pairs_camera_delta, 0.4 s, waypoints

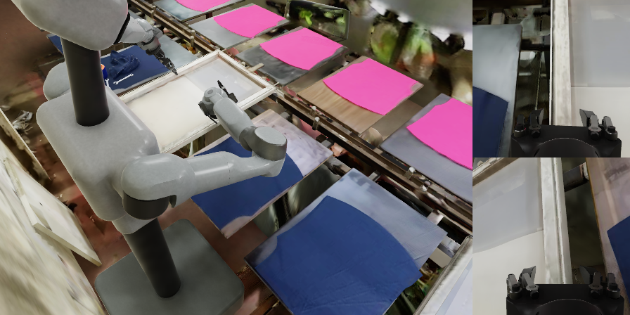R -67 -187 1414, 2 3 100, 52 85 -4, 70. L -337 -463 1652, 35 39 85, 62 58 -53, 60. Camera 997, 1 -66 -75

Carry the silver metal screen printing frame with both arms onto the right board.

R: position x=-1 y=+2 z=+26 rotation rx=-0.2 ry=-0.1 rz=+0.0 grip=-4 | L: position x=+6 y=+8 z=+22 rotation rx=+0.1 ry=-0.5 rz=+0.1 grip=-3
